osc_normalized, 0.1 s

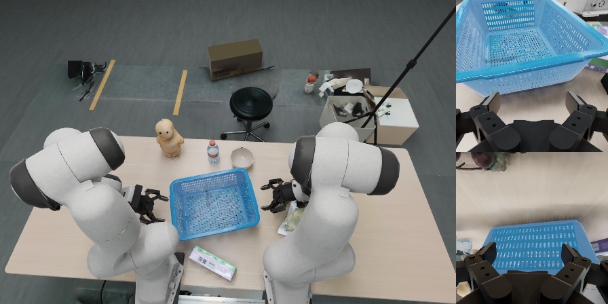R 295 -155 76, -1 82 -57, -100 0 1, 85. L 218 262 80, 1 -83 -56, -100 -1 0, 85. Camera -158 -36 1143, 54 4 -84, 5 -100 -1

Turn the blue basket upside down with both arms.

[0.000, 0.000, 0.000, 0.000, 0.000, 0.000, -1.00, 0.000, 0.000, 0.000, 0.000, 0.000, 0.000, -1.00]
